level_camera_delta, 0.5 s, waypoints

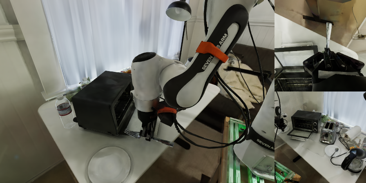R 55 457 388, 9 100 0, -36 4 -93, 8. Camera 563, 1 52 85, 100 -2 0

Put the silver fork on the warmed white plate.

R359537406497514503492
